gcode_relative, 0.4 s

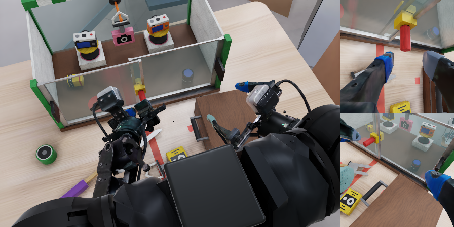R 236 -163 203, 84 46 -28, 51 -86 11, 93. L 326 9 136, 76 -36 -55, -5 -87 50, 35. Camera -51 66 787, 45 -16 -88, -34 -94 0

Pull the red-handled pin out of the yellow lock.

T2 G91 G1 X6.1 Y-4.0 Z-3.0 A0.1 B0.0 C0.0 S34.6
